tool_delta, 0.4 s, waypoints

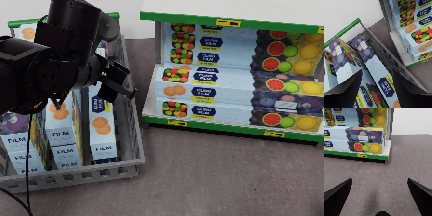R 307 506 314, -4 26 96, 100 1 4, 92. L -110 405 511, 11 60 80, 86 34 -37, 49. Camera 617, 0 70 71, 100 0 0

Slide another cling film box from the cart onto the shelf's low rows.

R500500500 L478449494510468452501
